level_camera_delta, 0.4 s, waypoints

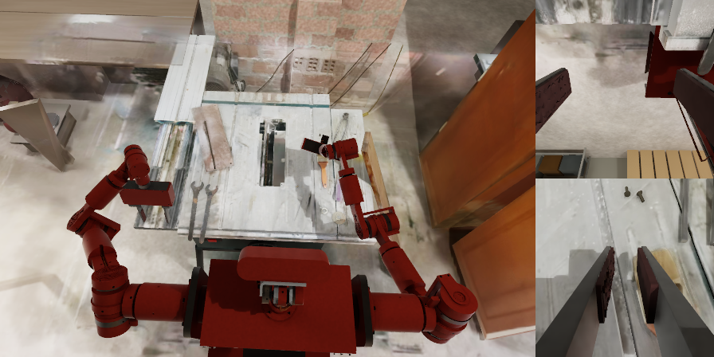R 224 1106 749, 4 80 60, 95 14 -26, 17. L -390 1069 416, -2 95 -31, 100 0 -5, 80. Camera 1156, 1 88 48, 100 -1 0

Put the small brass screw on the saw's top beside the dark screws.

R453500417471542526505 L500500500500500500499
